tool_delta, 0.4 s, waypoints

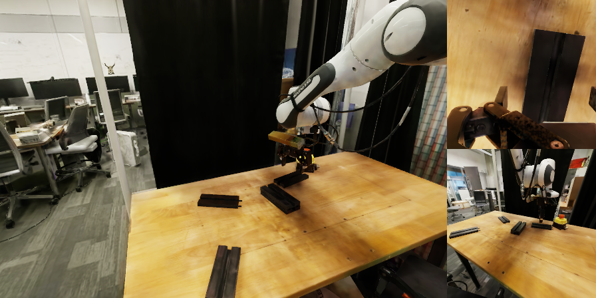R 278 425 843, -1 100 2, -62 -2 78, 85. Camera 488, -1 35 93, 100 4 0

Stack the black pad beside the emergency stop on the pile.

R483512507502499515501
